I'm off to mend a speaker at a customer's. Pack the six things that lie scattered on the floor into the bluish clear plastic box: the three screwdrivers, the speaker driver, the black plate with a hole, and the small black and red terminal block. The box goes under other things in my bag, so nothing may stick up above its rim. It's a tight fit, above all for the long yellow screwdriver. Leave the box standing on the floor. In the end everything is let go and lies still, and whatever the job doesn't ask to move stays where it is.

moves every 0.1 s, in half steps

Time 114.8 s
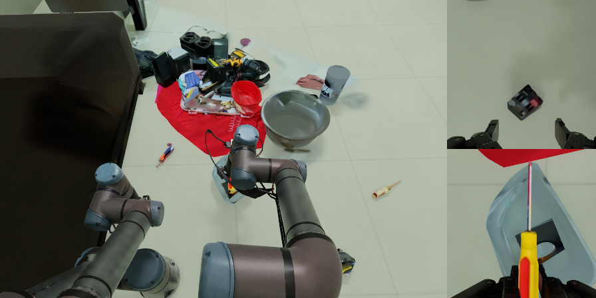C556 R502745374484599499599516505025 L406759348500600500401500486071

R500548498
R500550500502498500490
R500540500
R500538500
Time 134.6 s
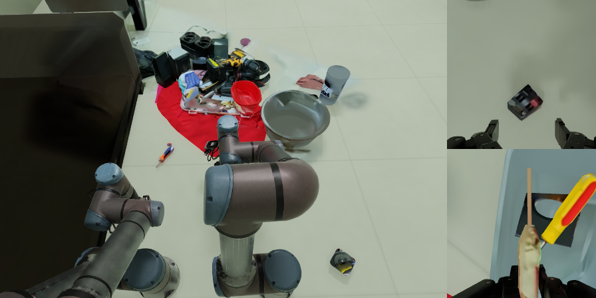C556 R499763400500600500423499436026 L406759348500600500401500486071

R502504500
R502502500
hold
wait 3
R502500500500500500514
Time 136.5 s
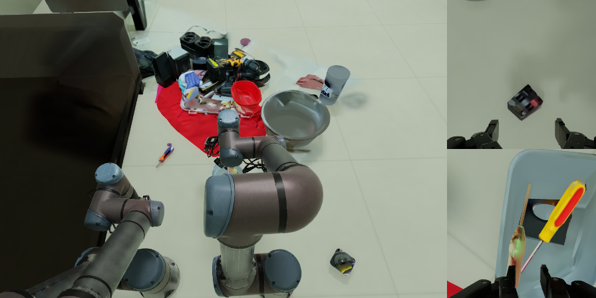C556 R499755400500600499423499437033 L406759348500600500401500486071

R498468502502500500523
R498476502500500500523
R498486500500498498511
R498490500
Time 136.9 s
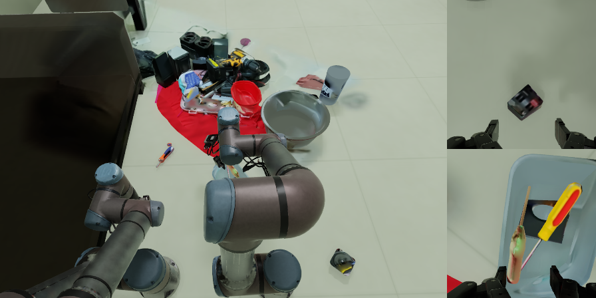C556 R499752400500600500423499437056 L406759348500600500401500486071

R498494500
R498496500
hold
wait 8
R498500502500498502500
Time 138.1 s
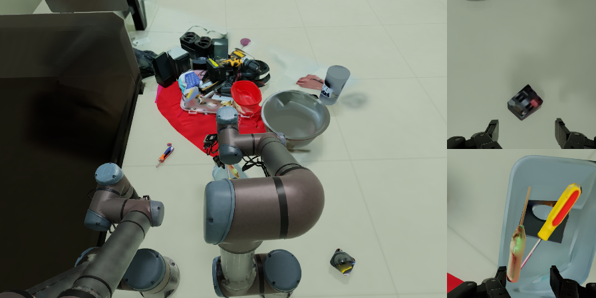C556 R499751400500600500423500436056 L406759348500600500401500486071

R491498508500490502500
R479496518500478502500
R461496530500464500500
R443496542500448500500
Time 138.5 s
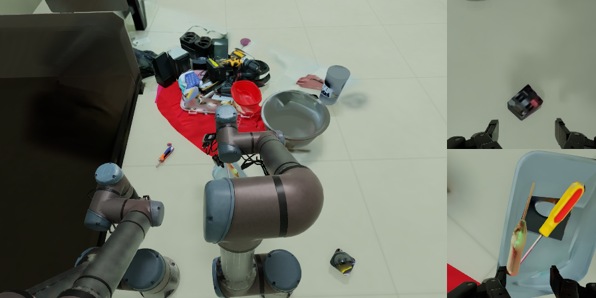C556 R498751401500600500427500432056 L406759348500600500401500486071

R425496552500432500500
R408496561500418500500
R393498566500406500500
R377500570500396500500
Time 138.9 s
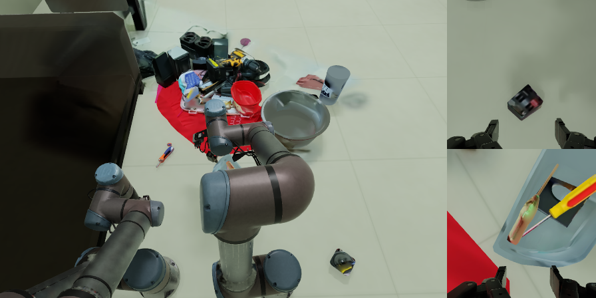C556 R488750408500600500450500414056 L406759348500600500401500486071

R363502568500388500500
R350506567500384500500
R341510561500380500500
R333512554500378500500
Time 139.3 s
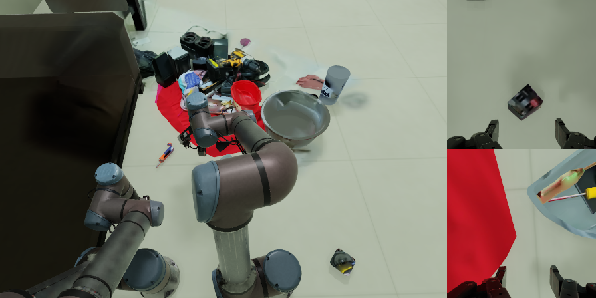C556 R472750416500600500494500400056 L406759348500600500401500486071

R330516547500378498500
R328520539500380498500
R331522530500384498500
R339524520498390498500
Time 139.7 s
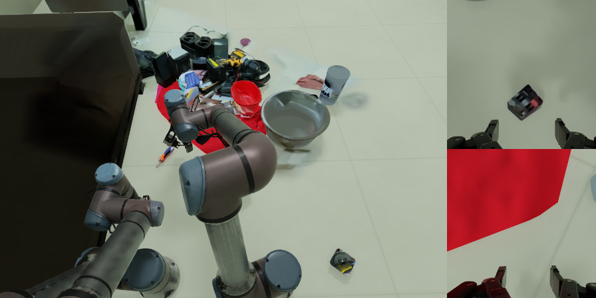C556 R449751422500600500549500413056 L406759348500600500401500486071

R349524512498400500500
R364524505498410500500
R382522501500424500500
R404520499500438500500
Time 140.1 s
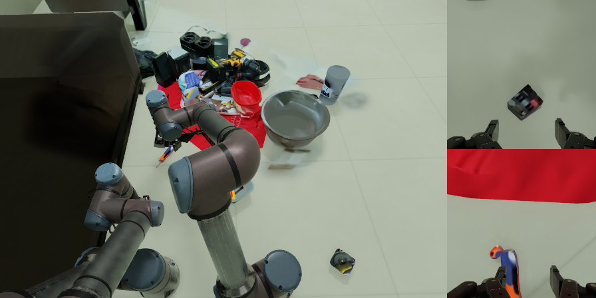C556 R432754424500600500578500438056 L406759348500600500401500486071

R430516498500456500500
R456512497500472500500
R475510497500484500500
R487508498498492500500
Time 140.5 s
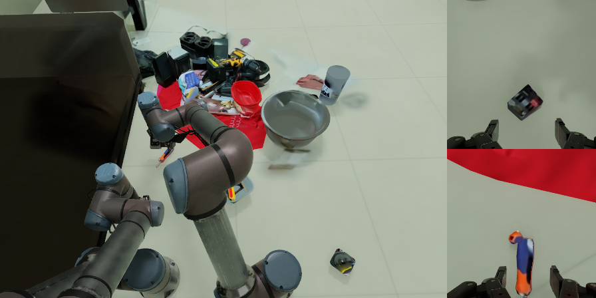C556 R426755423500600500587500450056 L406759348500600500401500486071

R494506499
R498506500
R498506498
R500506498
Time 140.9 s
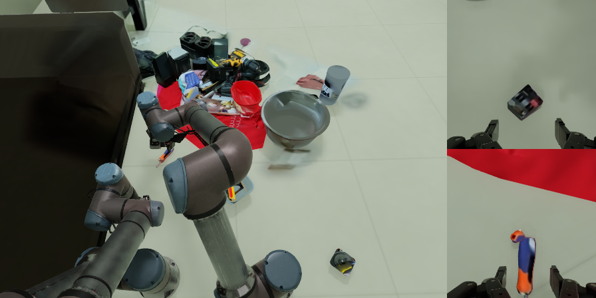C556 R425755423500600500587500451056 L406759348500600500401500486071

R500506500
R500504500
R500504500
R500504500
R500504500
R500506500
R500506500
R500504500
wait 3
R506528507
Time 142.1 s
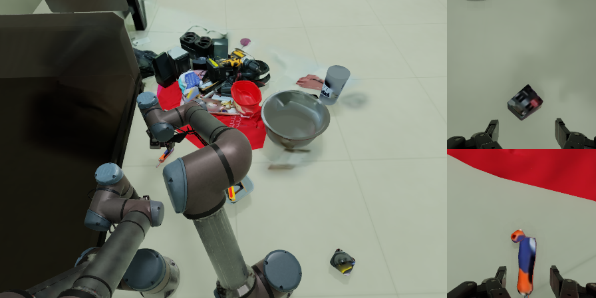C556 R425755423500600499587500451056 L406759348500600500401500486071

R515578524
R518604531
R518594527
R514568518
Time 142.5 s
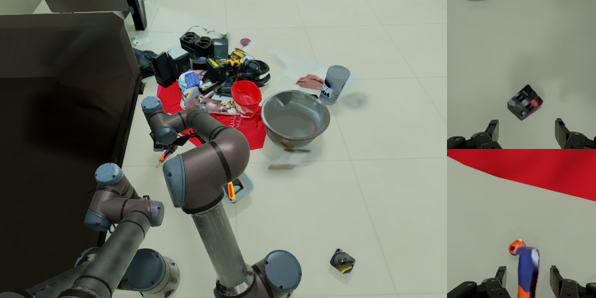C556 R426764426500600499587500451056 L406759348500600500401500486071

R508540511
R505520505
R502510502
R502504502
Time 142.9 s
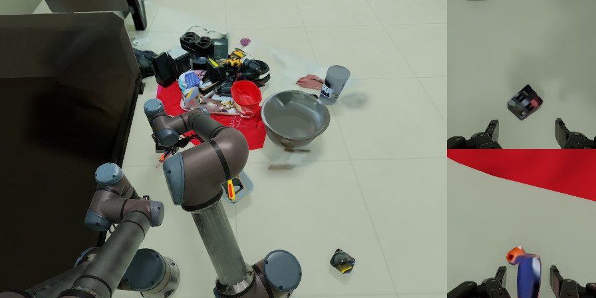C556 R427768427500600499587500451056 L406759348500600500401500486071

hold
hold
hold
R502500500502500500460
R502500500502500500460
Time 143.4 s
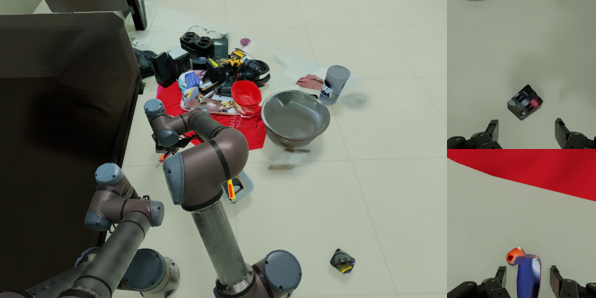C556 R427769427500600499587500451056 L406759348500600500401500486071

R500500500500500498460
hold
R500496500500500500460
R500498500500500500471
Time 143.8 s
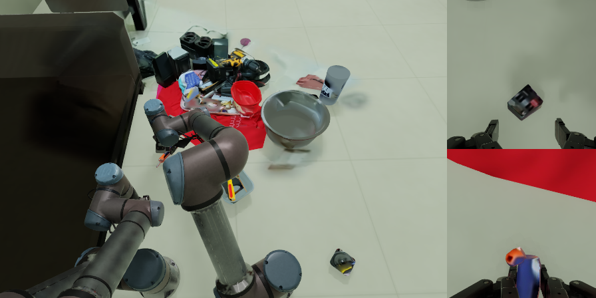C556 R428769427500600499587500451030 L406759348500600500401500486071

R500486500500500500471
R500474500500500500471
R498462500
R498450500
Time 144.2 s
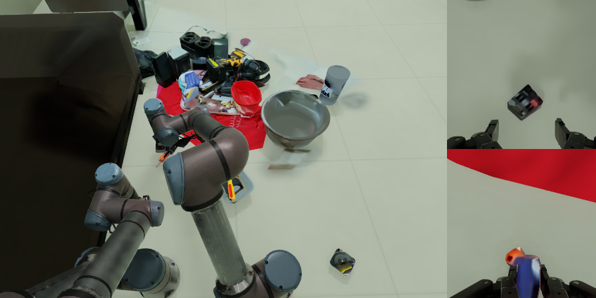C556 R428767427500600499587499451030 L406759348500600500401500486071

R498446500
R498458500
R498468500
R498478500
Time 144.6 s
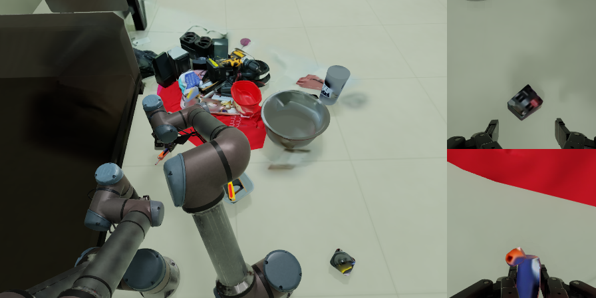C556 R428763427500600499587499451030 L406759348500600500401500486071

R498486500
R498490500
R498492500
R498494500
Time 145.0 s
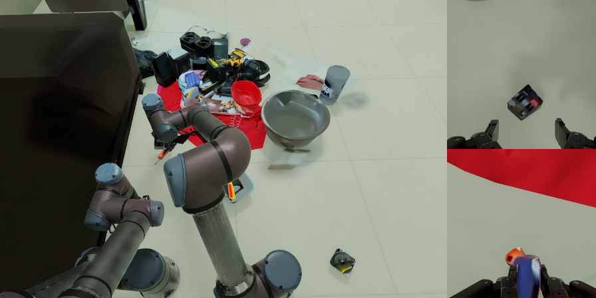C556 R428762427500600499587499451030 L406759348500600500401500486071

R498496500
hold
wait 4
R510496500502498500490
R540486494502492498490
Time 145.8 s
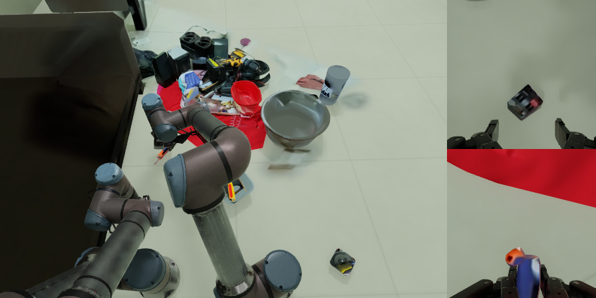C556 R427761427500600500587500451030 L406759348500600500401500486071

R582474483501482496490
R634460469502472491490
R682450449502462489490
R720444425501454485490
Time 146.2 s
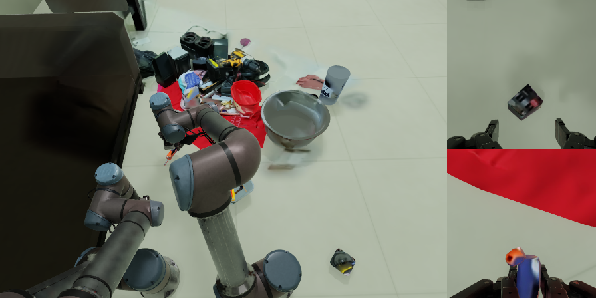C556 R438757425502600500591498458030 L406759348500600500401500486071

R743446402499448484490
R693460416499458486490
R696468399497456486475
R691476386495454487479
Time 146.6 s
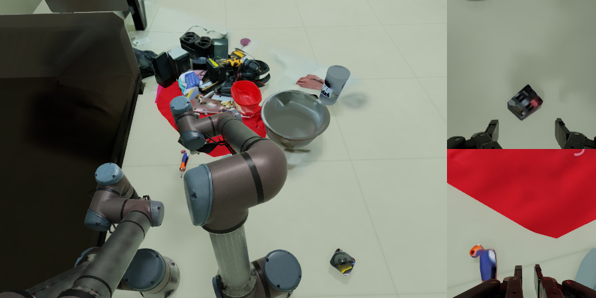C556 R466750413508600502597492479015 L406759348500600500401500486071

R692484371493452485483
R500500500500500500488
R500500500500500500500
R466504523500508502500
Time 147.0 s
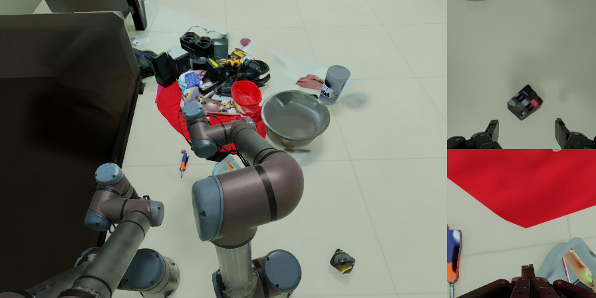C556 R478748406511599502599489489001 L406759348500600500401500486071

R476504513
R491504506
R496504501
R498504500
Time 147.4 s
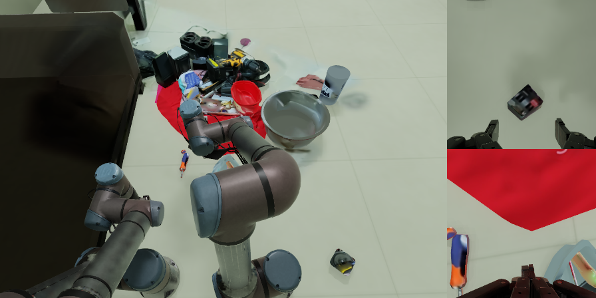C556 R475748408510599502599490487001 L406759348500600500401500486071

R500504500
R500504500
R500504500
R500504498500500500540
R500504498500500500540
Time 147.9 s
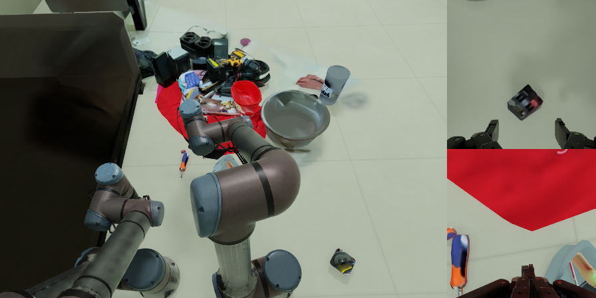C556 R475749408511599502599490487001 L406759348500600500401500486071

R500504498500500500540
R500502498500500500540
R502502498500500500540
R502502500500500500527
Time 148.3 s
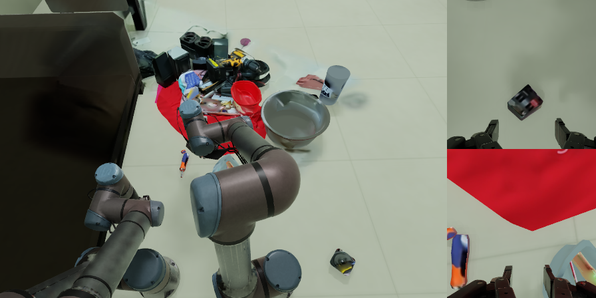C556 R475749408511599502599490487041 L406759348500600500401500486071

R502502500500500500515
R502502500500500500515
R502500500500500500507
R446512513499500506500
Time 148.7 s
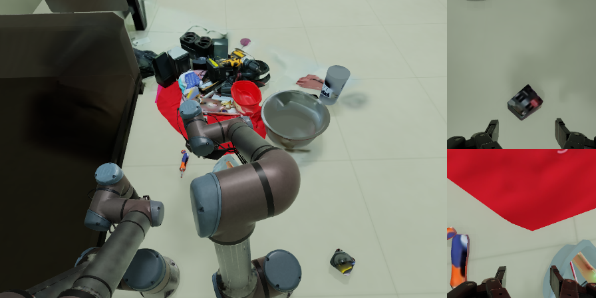C556 R475749408510599502599490487056 L406759348500600500401500486071

R341536532497498517500
R285550537497496523500
R308544531496496521500
R363532518497496515500
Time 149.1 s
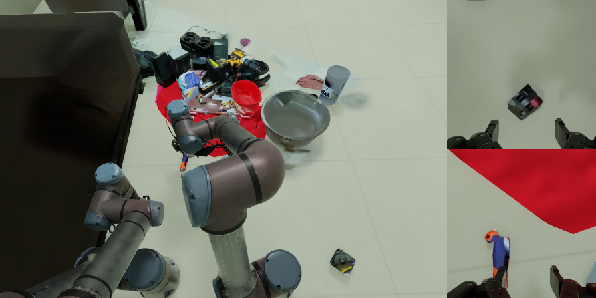C556 R458753411504600501599496488057 L406759348500600500401500486071

R420520508498498509500
R460510504
R480504502
R490500502
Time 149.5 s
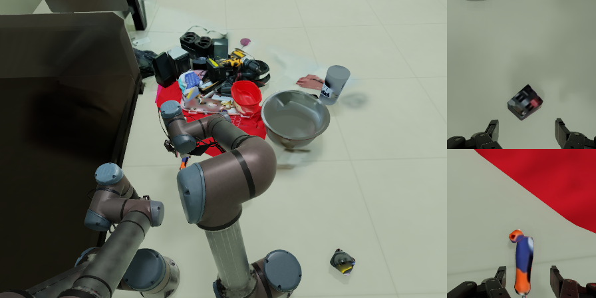C556 R448755412500600500599500489057 L406759348500600500401500486071

R496500501
hold
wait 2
R500526512
R504578528
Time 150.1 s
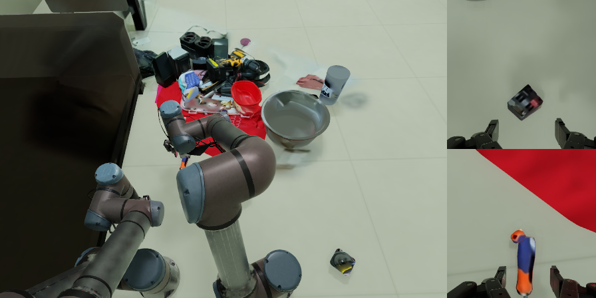C556 R448756412500600500599500489057 L406759348500600500401500486071

R503604536
R505590534
R505566524
R505538513
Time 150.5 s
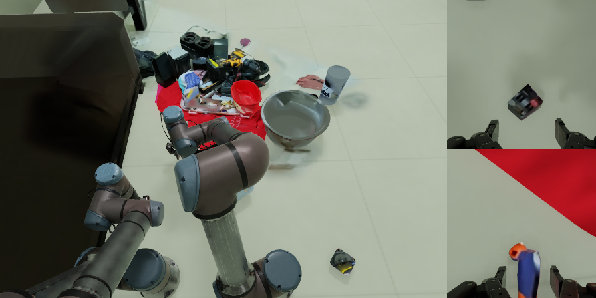C556 R448766416500600500599500489057 L406759348500600500401500486071

R504518507
R503508505
R503504504
hold
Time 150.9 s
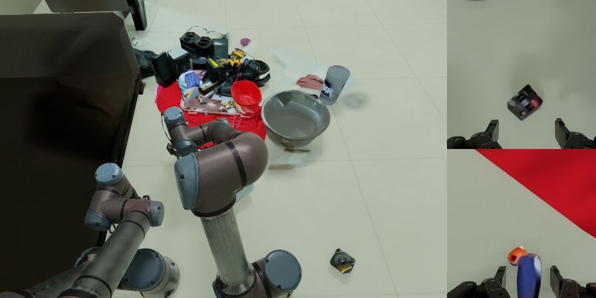C556 R448769417500600500599500489057 L406759348500600500401500486071

hold
hold
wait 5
R500498500500502500460
R500498498500502500460
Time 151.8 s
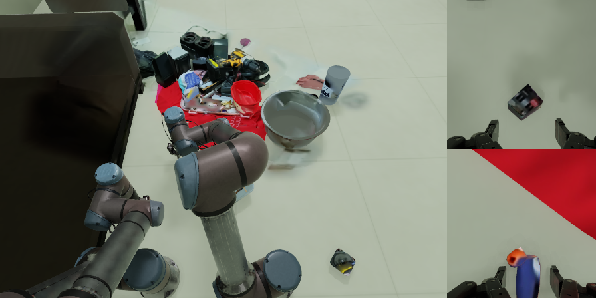C556 R448769417500600500599500489057 L406759348500600500401500486071

R500498498500502500460
hold
R500498498500500500460
R500498498500500500471
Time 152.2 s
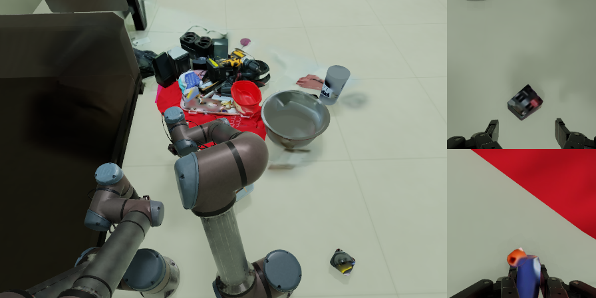C556 R448769417500600500599500488030 L406759348500600500401500486071

R500486498500500500471
R500474498500500500471
R500462498
R500454500
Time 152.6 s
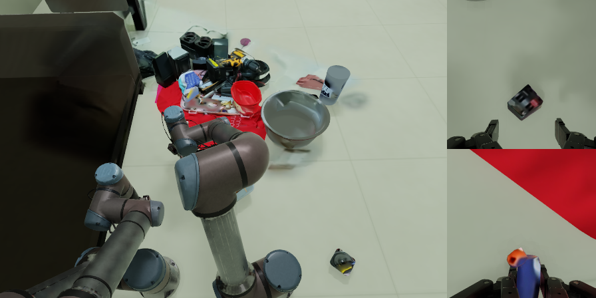C556 R449767417500600500599500488030 L406759348500600500401500486071

R500452500
R500462500
R500472500
R498482500
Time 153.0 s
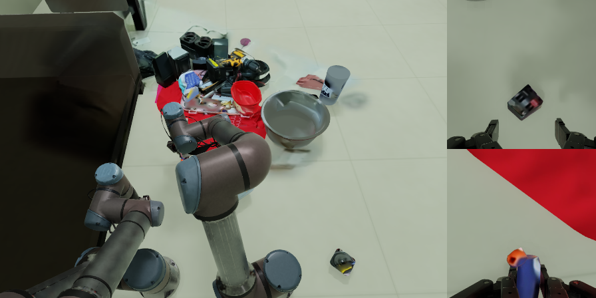C556 R449762417500600500599500488030 L406759348500600500401500486071

R498490500
R498494500
hold
hold
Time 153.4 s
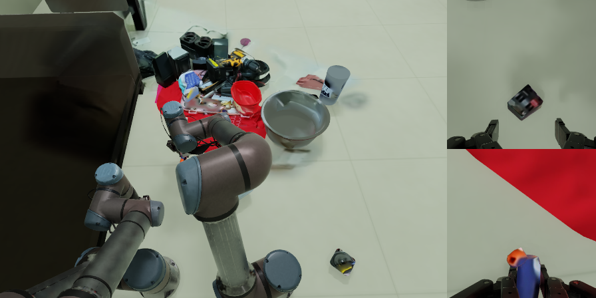C556 R448761417500600500599500488030 L406759348500600500401500486071

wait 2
R523490493502498498490
R580462474501492494490
R659430439501484485490
R730408398502478479490
R699422407500480482490
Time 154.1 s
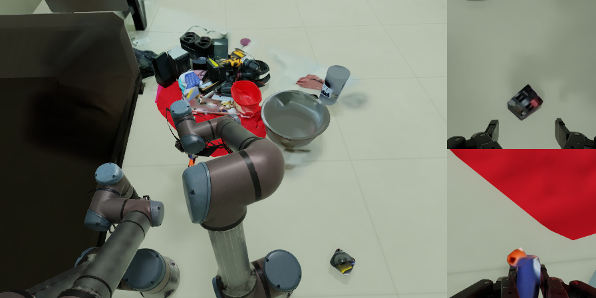C556 R460755413504600501600496492030 L406759348500600500401500486071

R718426378500478480490
R706440369498478480490
R677454378496480482490
R628470407497486486490
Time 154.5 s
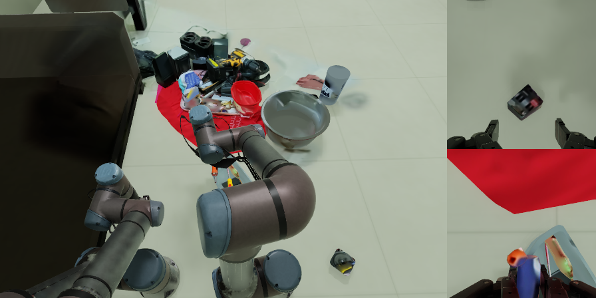C556 R488745397513599501599487502030 L406759348500600500401500486071

R580484439496492491490
R542494467497496495490
R521498483
R511500492
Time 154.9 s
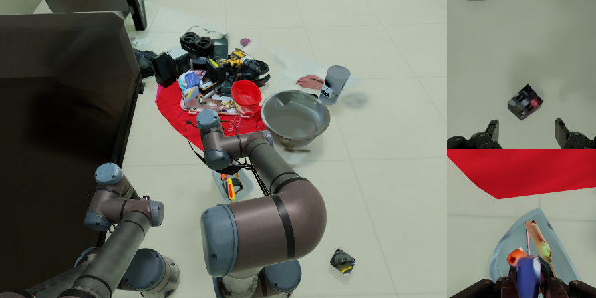C556 R495744392515599501599485505030 L406759348500600500401500486071

R507502494
R505502497
R504502497
hold
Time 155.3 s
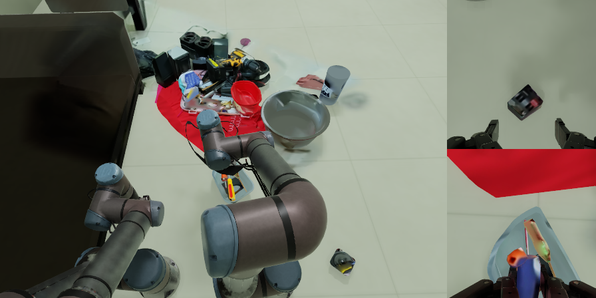C556 R495744391516599500599484505030 L406759348500600500401500486071

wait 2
R501526504
R502578508500504500490
R502628508500508500490
R501640506500508500490
R502612502500508500490
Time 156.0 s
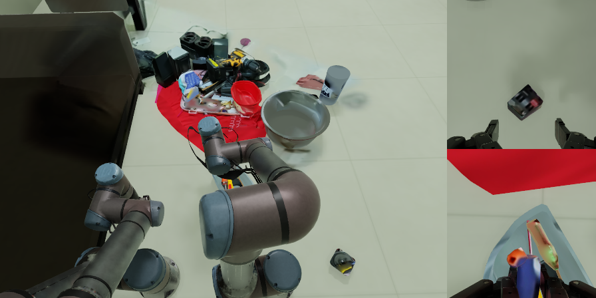C556 R496755392516599500599484503030 L406759348500600500401500486071

R502574500
R500542500
R500522500
R500510500
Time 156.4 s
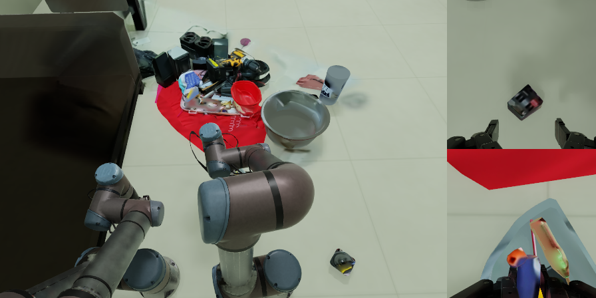C556 R496762392516599500599484501030 L406759348500600500401500486071

R500506500
hold
hold
hold
R498502502500500500514
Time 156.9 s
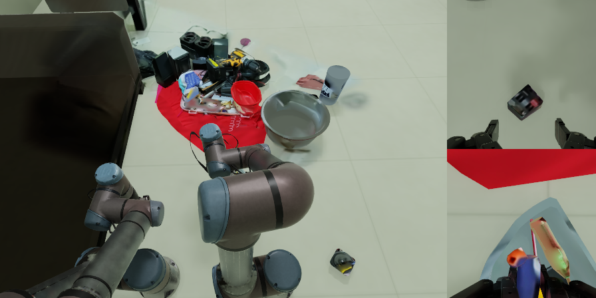C556 R496763392516599500599484501030 L406759348500600500401500486071

R498500502500500500507
R498500502500500500507
R498500502500500500507
R498486502500500500506
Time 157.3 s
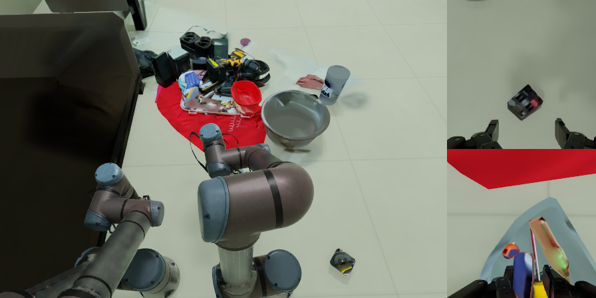C556 R496763392516599500599484501038 L406759348500600500401500486071

R498474500
R500464500
R498454500
R498450500
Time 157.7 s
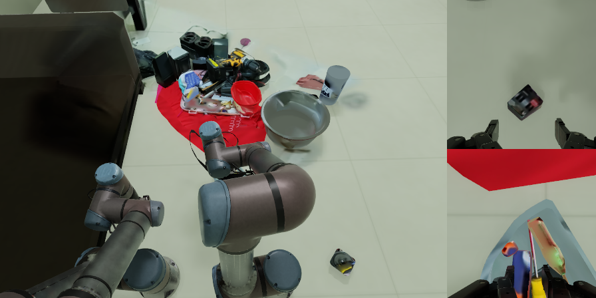C556 R496759392516599499599484501037 L406759348500600500401500486071

R498448500
R498454500
R500454500502500500540
R500456500502500500540
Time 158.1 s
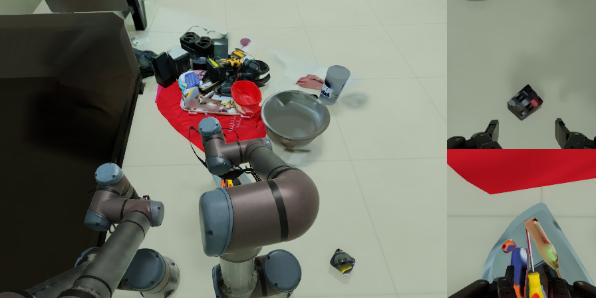C556 R496754392516599499599484501037 L406759348500600500401500486071

R500466500502500500540
R498476500500500500540
R498486500500498500539
R498492500500498500522
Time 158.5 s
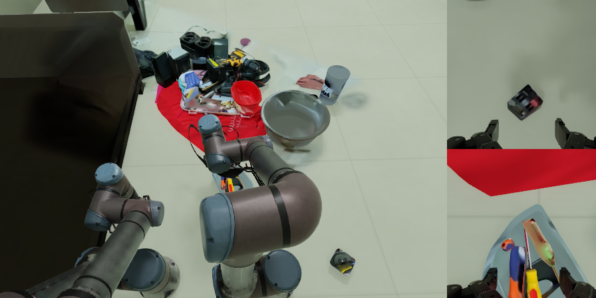C556 R496751392516599500599484501077 L406759348500600500401500486071

R498494500500498500511
R498496500500500502511
R498496500
R498496500
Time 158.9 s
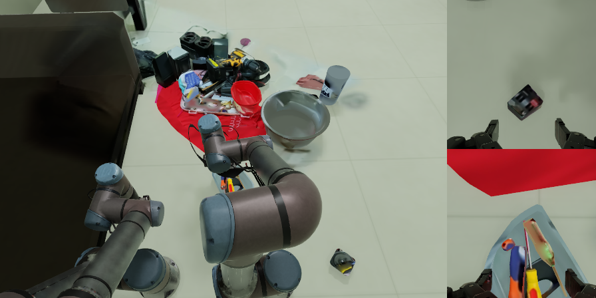C556 R496751392516599500599484501088 L406759348500600500401500486071

hold
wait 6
R506500501
R519500502
R542498506500502500500
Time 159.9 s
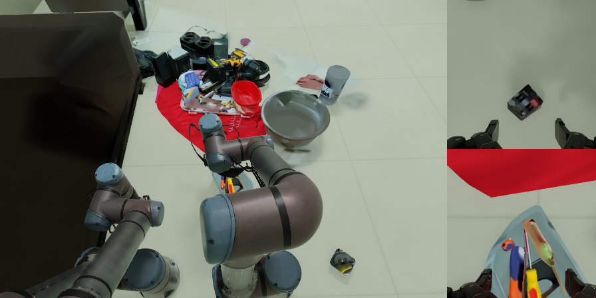C556 R497750392515599500599485500088 L406759348500600500401500486071

R571498506498506500500
R601496506498508500500
R631494504496512503500
R660492496496514503500
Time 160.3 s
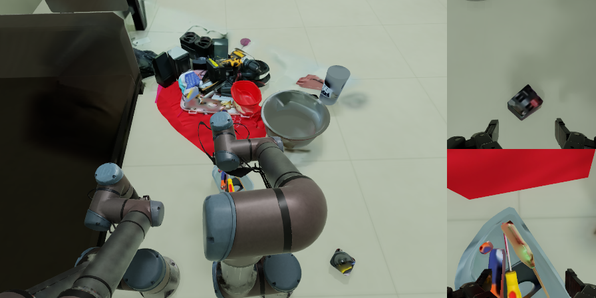C556 R508749393515599499599485497088 L406759348500600500401500486071

R683492488495516505500
R703492473495518505500
R718494458495520507500
R729494440495522507500
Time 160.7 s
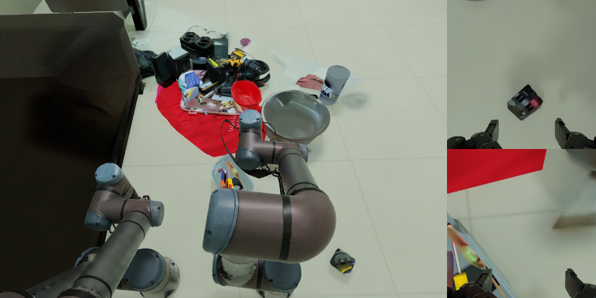C556 R531748391512599496599487490088 L406759348500600500401500486071

R733496420496524509500
R733498400498526509500
R728500378498528509500
R718502358500528508500
